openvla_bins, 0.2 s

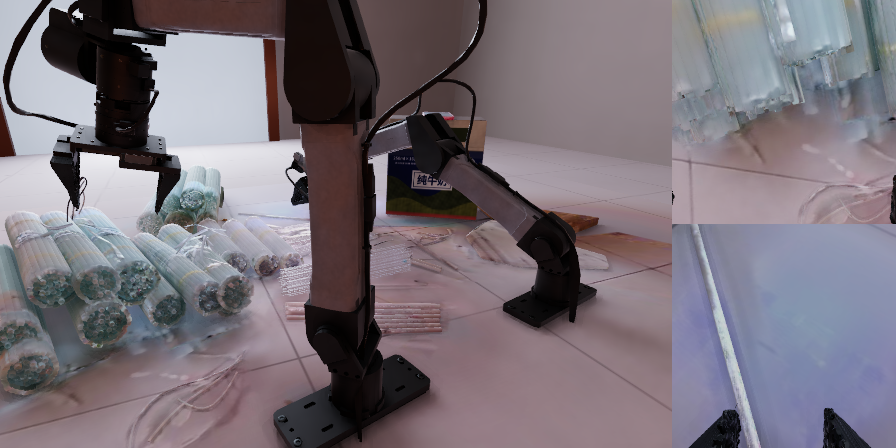R -108 -70 1152, -64 46 62, 56 -28 78, 37. L -292 -30 532, -28 86 43, 89 6 46, 93. Camera 383, 0 -94 -34

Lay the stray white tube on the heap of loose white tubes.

128 128 128 127 129 128 100 128 127 128 128 128 128 255
